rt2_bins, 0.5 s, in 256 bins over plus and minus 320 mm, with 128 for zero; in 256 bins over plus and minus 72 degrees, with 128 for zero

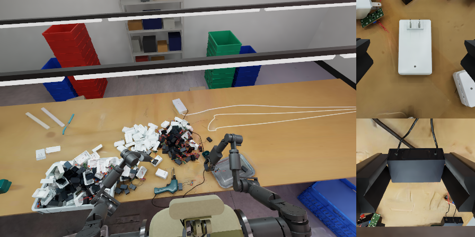R 492 -189 64, -5 31 -95, -100 -7 3, 46. L 594 211 96, 37 -38 -85, -72 -70 0, 76. Camera -98 48 1245, 69 -4 -73, -9 -100 -3

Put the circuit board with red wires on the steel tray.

0 112 70 126 125 124 142 248 128 128 128 128 128 128 1
